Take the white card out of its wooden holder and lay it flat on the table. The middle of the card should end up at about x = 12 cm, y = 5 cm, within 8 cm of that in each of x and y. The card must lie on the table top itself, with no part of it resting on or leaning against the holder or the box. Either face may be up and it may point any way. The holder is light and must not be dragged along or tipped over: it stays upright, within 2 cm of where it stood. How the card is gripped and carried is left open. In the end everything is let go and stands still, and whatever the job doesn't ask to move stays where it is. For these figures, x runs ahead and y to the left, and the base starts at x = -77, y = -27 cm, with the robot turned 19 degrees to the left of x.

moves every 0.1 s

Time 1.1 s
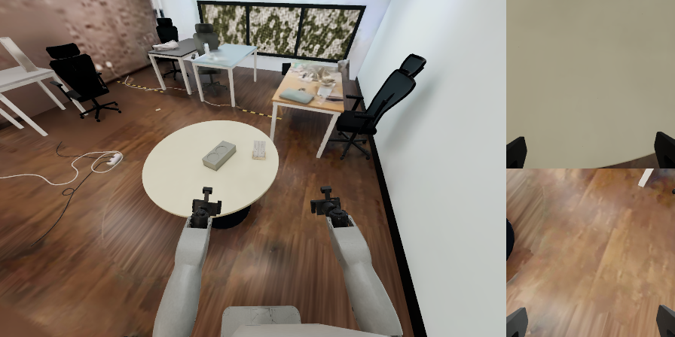C549 R588688360508562578599484503089e580654210 L441689358492564576599514499089e451654208 E500549

B505500502
B510500503
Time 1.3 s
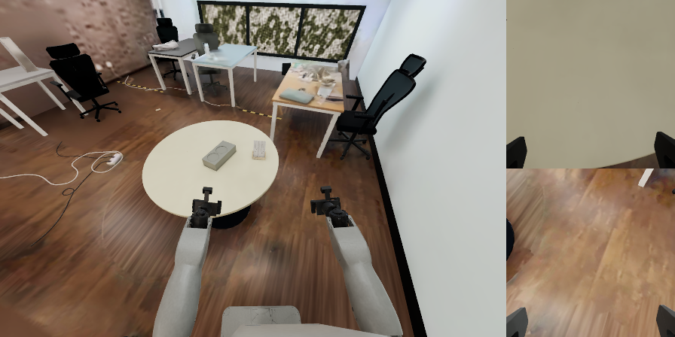C549 R588688360508562578599484503089e580654210 L441689358492564576599514499089e451654208 E500549

B515500504
B519500504
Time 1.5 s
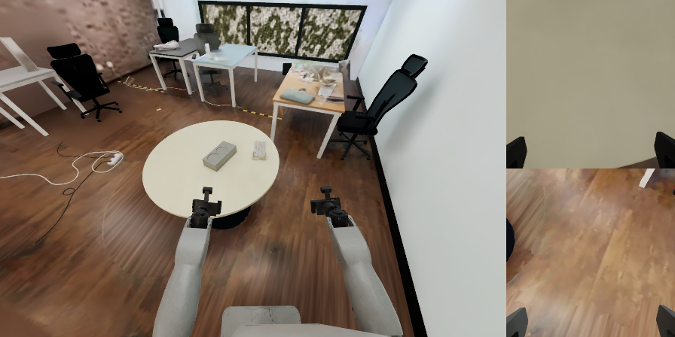C549 R588688360508562578599484503089e580654210 L441689358492564576599514499089e451654208 E500549

B520500505
B520500504
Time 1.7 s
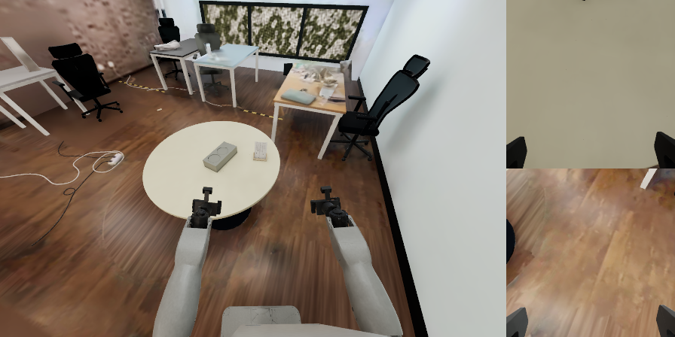C549 R588688360508562578599484503089e580654210 L441689358492564576599514499089e451654208 E500549

B520500504
B520500504
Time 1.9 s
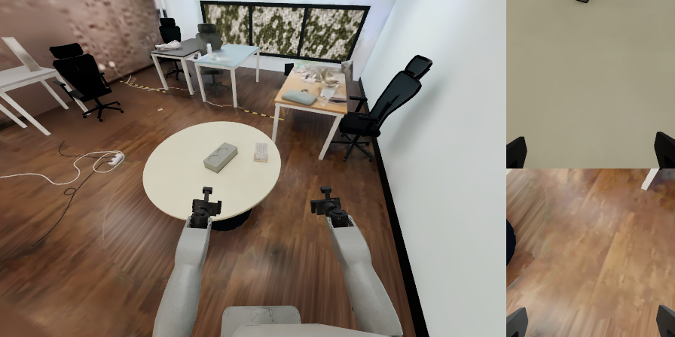C549 R588688360508562578599484503089e580654210 L441689358492564576599514499089e451654208 E500549

B520500505
B520500505
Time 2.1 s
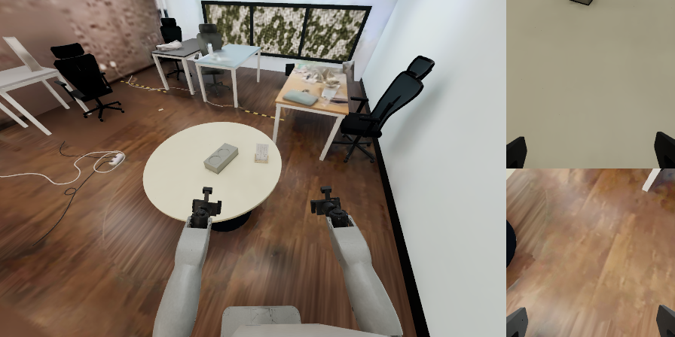C549 R588688360508562578599484503089e580654210 L441689358492564576599514499089e451654208 E500549

B520500504
B520500504
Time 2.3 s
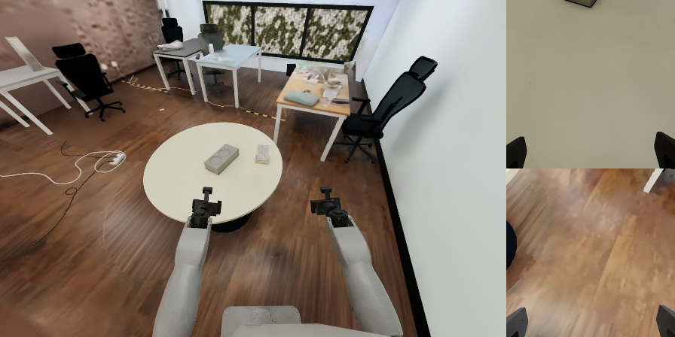C549 R588688360508562578599484503089e580654210 L441689358492564576599514499089e451654208 E500549

B520500504
B520500505
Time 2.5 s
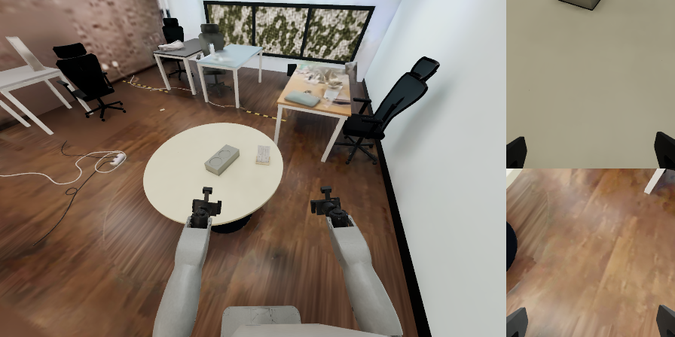C549 R588688360508562578599484503089e580654210 L441689358492564576599514499089e451654208 E500549

B520501505
B520501504
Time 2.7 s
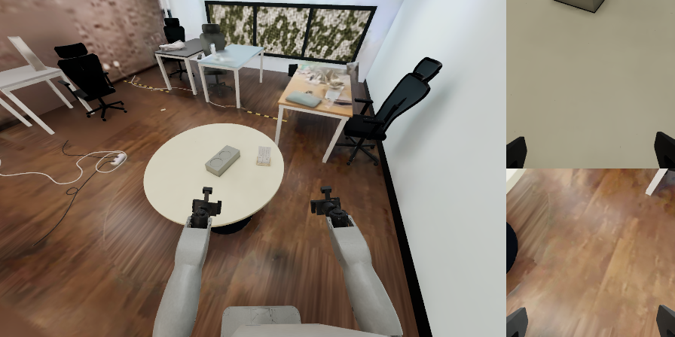C549 R588688360508562578599484503089e580654210 L441689358492564576599514499089e451654208 E500549

B520501504
B520501504
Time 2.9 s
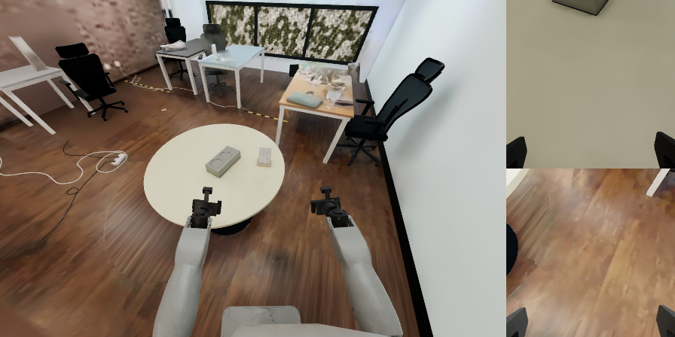C549 R588688360508562578599484503089e580654210 L441689358492564576599514499089e451654208 E500549

B520501505
B520501505
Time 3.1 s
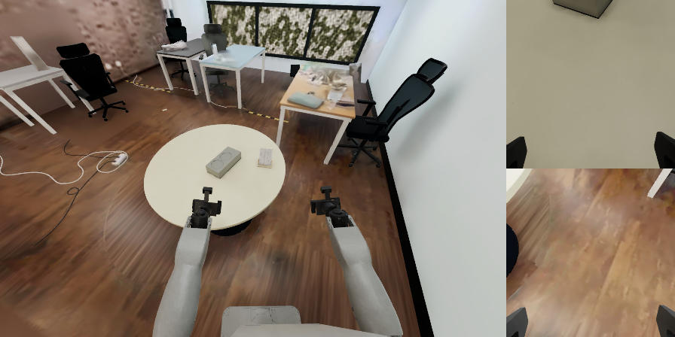C549 R588688360508562578599484503089e580654210 L441689358492564576599514499089e451654208 E500549

B520501505
B520501504
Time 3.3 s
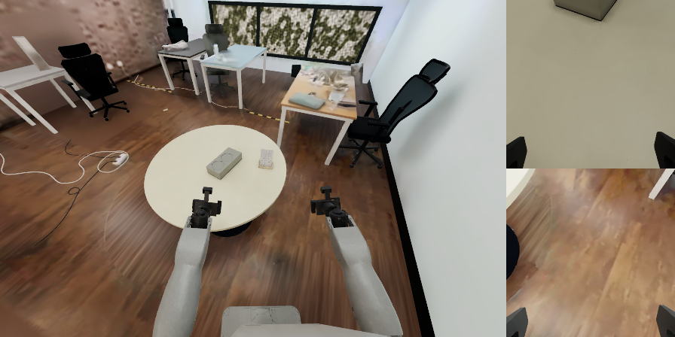C549 R588688360508562578599484503089e580654210 L441689358492564576599514499089e451654208 E500549

B520501504
B520501504
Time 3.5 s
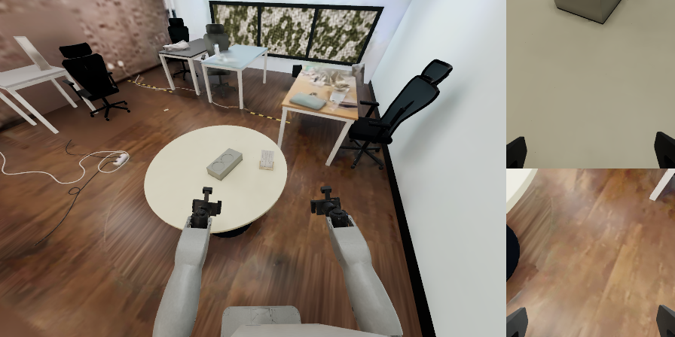C549 R588688360508562578599484503089e580654210 L441689358492564576599514499089e451654208 E500549

B520501505
B520501505
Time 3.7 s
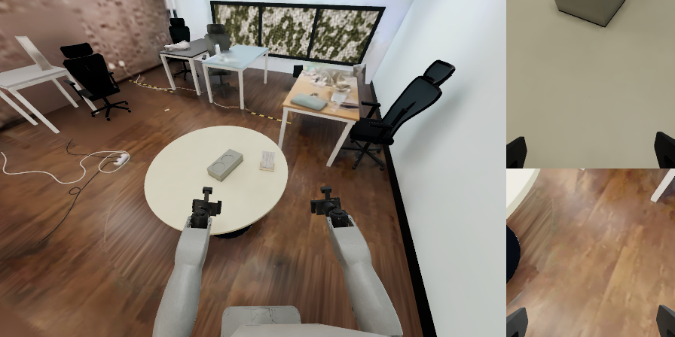C549 R588688360508562578599484503089e580654210 L441689358492564576599514499089e451654208 E500549

B520501504
B520502504
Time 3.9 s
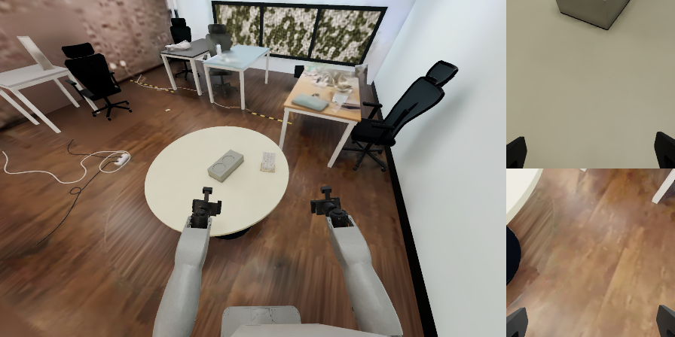C549 R588688360508562578599484503089e580654210 L441689358492564576599514499089e451654208 E500549

B520502504
B520502504
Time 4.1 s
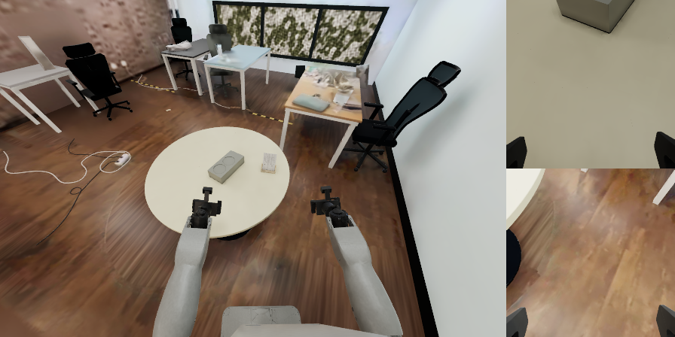C549 R588688360508562578599484503089e580654210 L441689358492564576599514499089e451654208 E500549

B520501505
B520501505
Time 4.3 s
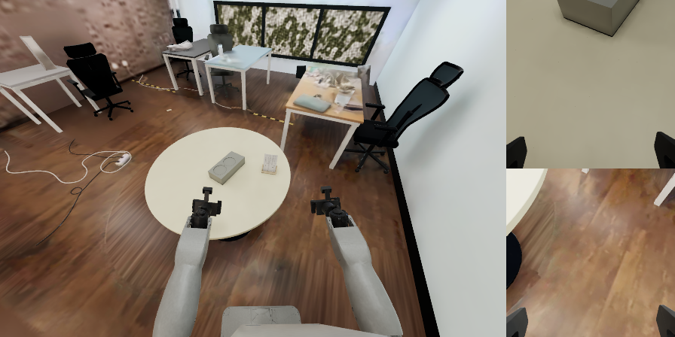C549 R588688360508562578599484503089e580654210 L441689358492564576599514499089e451654208 E500549

B520501504
B520501504
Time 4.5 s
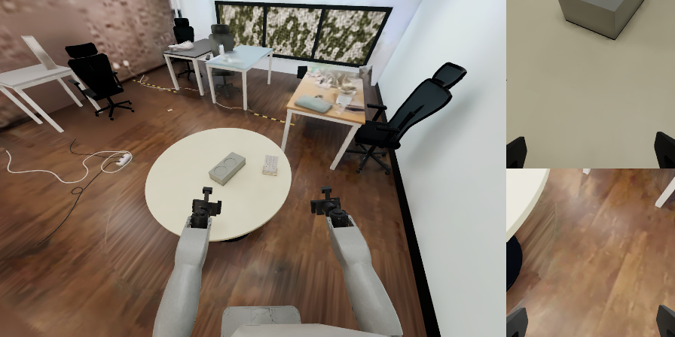C549 R588688360508562578599484503089e580654210 L441689358492564576599514499089e451654208 E500549

B520501504
B520501504
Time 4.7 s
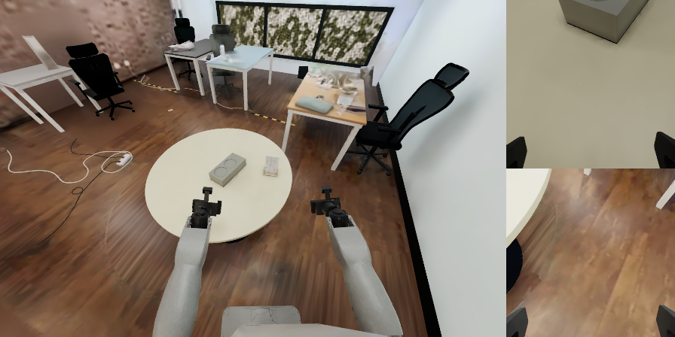C549 R588688360508562578599484503089e580654210 L441689358492564576599514499089e451654208 E500549

B521501505
B521501505
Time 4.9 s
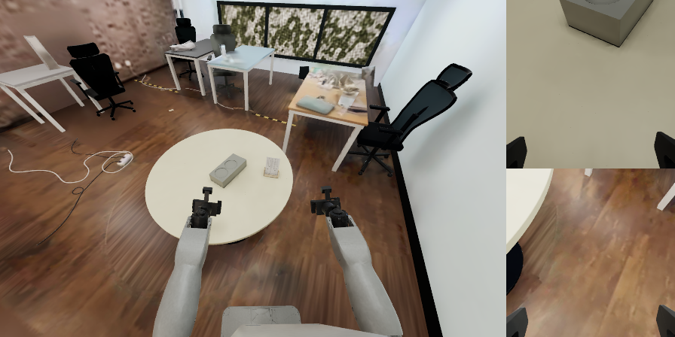C549 R588688360508562578599484503089e580654210 L441689358492564576599514499089e451654208 E500549

B521501505
B520501505
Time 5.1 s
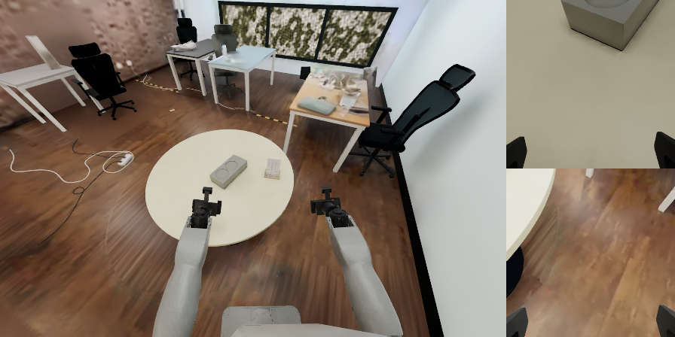C549 R588688360508562578599484503089e580654210 L441689358492564576599514499089e451654208 E500549

B520502504
B520502504
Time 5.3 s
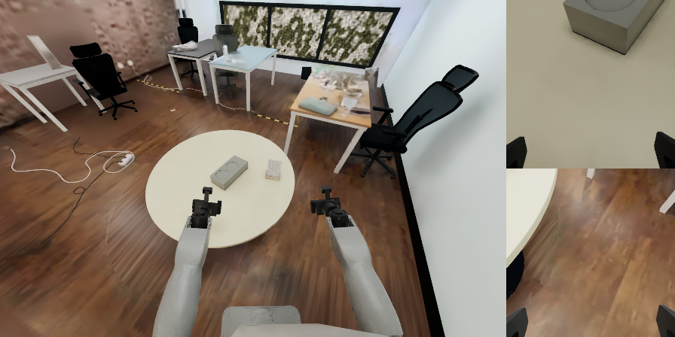C549 R588688360508562578599484503089e580654210 L441689358492564576599514499089e451654208 E500549

B520502504
B520501504
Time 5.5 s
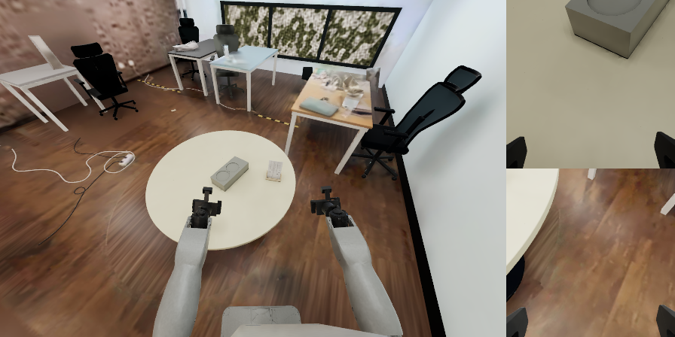C549 R588688360508562578599484503089e580654210 L441689358492564576599514499089e451654208 E500549

B520501505
B520501505
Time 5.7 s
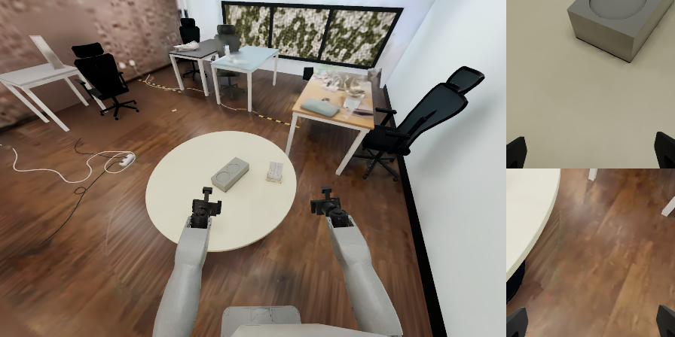C549 R588688360508562578599484503089e580654210 L441689358492564576599514499089e451654208 E500549

B520501504
B520501504
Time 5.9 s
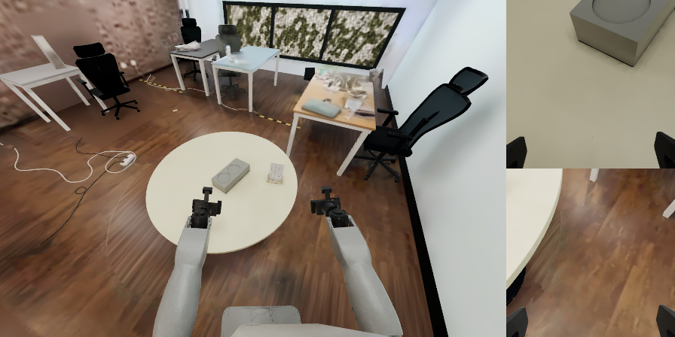C549 R588688360508562578599484503089e580654210 L441689358492564576599514499089e451654208 E500549

B520501504
B520501504
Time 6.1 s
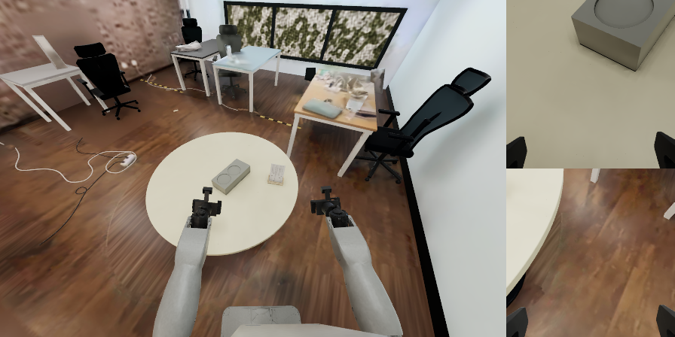C549 R588688360508562578599484503089e580654210 L441689358492564576599514499089e451654208 E500549

B520501505
B520501505
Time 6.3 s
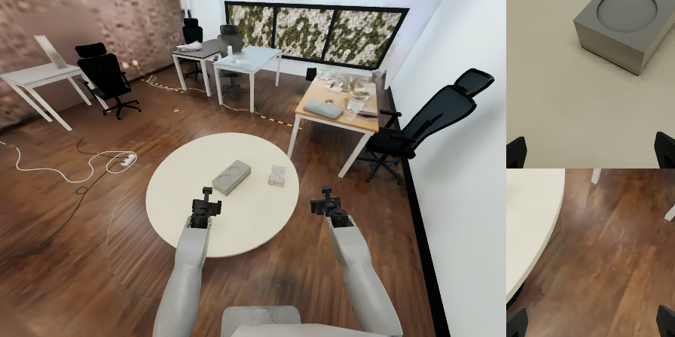C549 R588688360508562578599484503089e580654210 L441689358492564576599514499089e451654208 E500549

B520501505
B520501505
